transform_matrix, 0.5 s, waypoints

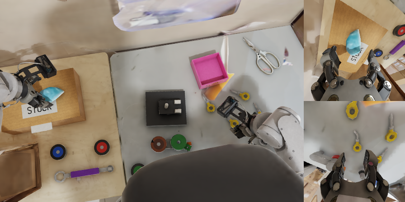R 295 -294 45, 21 16 -96, 61 -79 0, 57. L 486 353 152, 12 -23 -97, -88 -47 0, 84. Camera 183 36 1088, 23 -4 -97, -16 -99 0
right matrix: 0.762 0.613 0.207 0.295 0.591 -0.790 0.163 -0.294 0.264 -0.002 -0.965 0.045; gripper: 0.057
left matrix: 0.458 -0.881 0.122 0.486 -0.850 -0.473 -0.232 0.353 0.262 0.003 -0.965 0.152; gripper: 0.084

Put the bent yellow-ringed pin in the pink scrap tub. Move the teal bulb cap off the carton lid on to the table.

right matrix: 0.780 0.592 0.203 0.299 0.571 -0.806 0.155 -0.301 0.256 -0.005 -0.967 0.008; gripper: 0.056
left matrix: 0.434 -0.894 0.113 0.485 -0.862 -0.449 -0.235 0.353 0.261 0.004 -0.965 0.110
